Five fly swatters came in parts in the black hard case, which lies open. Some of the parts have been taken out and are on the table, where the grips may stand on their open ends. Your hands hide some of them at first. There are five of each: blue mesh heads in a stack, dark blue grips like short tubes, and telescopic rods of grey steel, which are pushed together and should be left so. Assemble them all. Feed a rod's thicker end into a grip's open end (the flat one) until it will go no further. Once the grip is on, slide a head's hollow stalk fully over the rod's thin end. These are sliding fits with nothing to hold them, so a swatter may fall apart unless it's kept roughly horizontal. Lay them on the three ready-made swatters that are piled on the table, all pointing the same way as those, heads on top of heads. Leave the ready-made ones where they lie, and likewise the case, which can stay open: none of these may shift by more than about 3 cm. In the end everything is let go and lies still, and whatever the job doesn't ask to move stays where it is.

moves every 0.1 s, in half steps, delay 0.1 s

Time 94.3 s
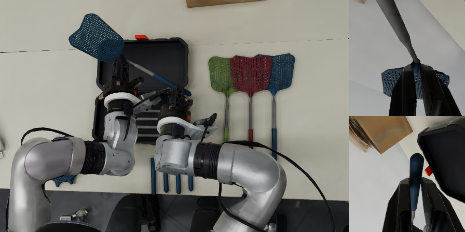C573 R467681314503539592449580468012e508644261 L440670328490523597425563478008e417634268

L500504500
L502504500
L502504500
L504504500500500496492
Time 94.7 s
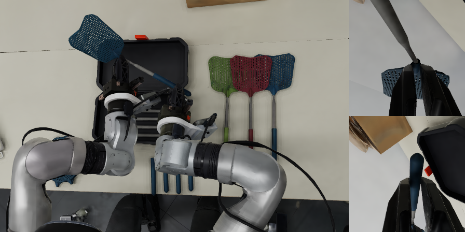C573 R467681314503539592449580468012e508644261 L440671328490522597425563478008e417635268

L506504498498500492492
L506504498491500482492
L508504498487500475492
L508504496484498469492
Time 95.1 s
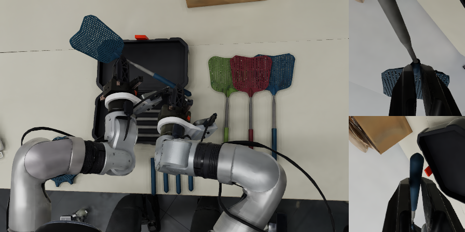C573 R467681314503539592449580468012e508644261 L440671328490525596430567476008e416635268

L514506493484500469492
L512504493484500467492
L512502495484500467492e480492499
L514502495489500477492e490492499
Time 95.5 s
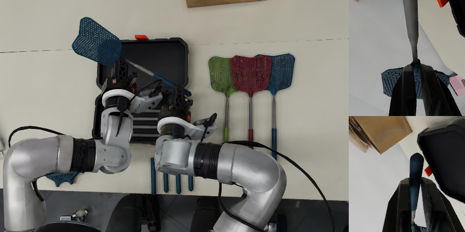C573 R467681314503539592449580468012e508644261 L440671327493534594443576468008e412635269

L514502495493502488492
L510498497
L508498498
L508498500
